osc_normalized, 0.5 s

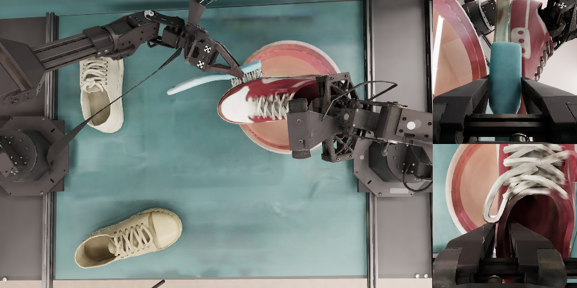R 85 -201 216, 18 25 -95, 97 14 22, 11. L 177 -59 193, -45 -89 -3, -33 13 94, 30. Camera 4 -9 854, 3 0 -100, 0 -100 0

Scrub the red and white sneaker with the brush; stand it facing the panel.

[0.008, -0.003, 0.001, 0.000, 0.000, 0.000, 1.00, -0.032, 0.151, -0.036, -0.029, 0.011, 0.118, 1.00]
